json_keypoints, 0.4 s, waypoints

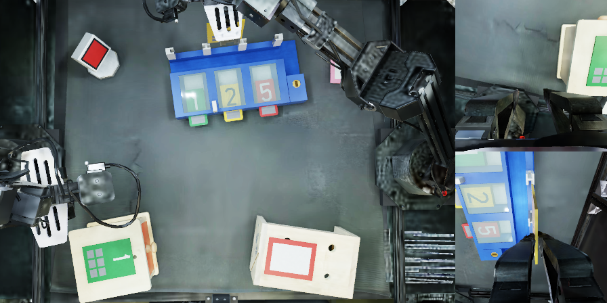R 285 -10 182, 0 -1 -100, 99 12 -1, 3. L -46 283 205, -1 0 -100, -98 -20 0, 30. Camera -1 1 853, 5 -2 -100, 0 -100 2
{"right": {"points": [285.6, -9.4, 301.6, 273.8, -11.8, 181.6, 296.3, -9.0, 181.5]}, "left": {"points": [-45.7, 282.3, 324.6, -70.7, 277.6, 204.7, -22.2, 287.6, 204.5]}}

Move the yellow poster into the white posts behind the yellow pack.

{"right": {"points": [284.6, -10.2, 298.9, 274.0, -11.4, 179.0, 293.9, -9.0, 178.9]}, "left": {"points": [-46.4, 282.2, 324.7, -71.2, 277.6, 204.8, -22.5, 287.5, 204.7]}}
